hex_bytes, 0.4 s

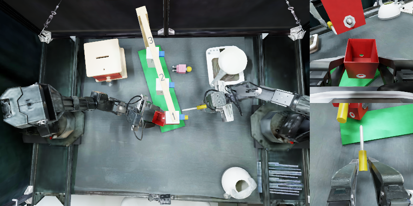R 153 746 70, -70 70 -14, -16 3 99, 15. L -19 785 28, 93 27 -25, -32 24 -92, 49. Camera 851, -5 99 11, 100 5 0

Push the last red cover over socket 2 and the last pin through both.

9B0A2679E6D080A932FFF77C5F580B977844817698
